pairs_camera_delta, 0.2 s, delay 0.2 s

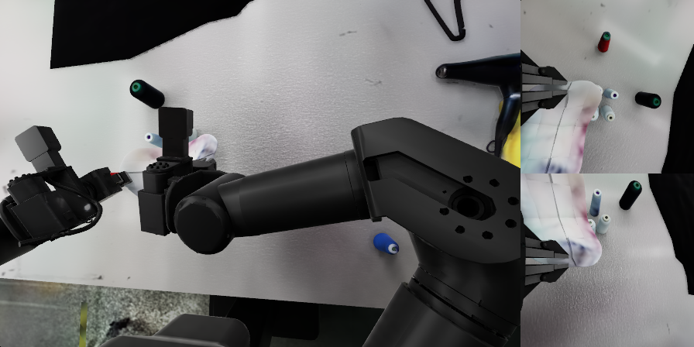R -119 -19 566, 11 -26 96, 99 6 -9, 9. L -315 15 582, 4 -16 99, 88 -47 -11, 9. Camera 792, -16 -7 -98

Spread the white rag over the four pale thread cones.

R: position x=-76 y=-84 z=+23 rotation rx=-0.6 ry=+2.7 rz=-6.0 grip=-9 | L: position x=-69 y=-58 z=+13 rotation rx=-1.4 ry=-0.7 rz=-8.1 grip=-9
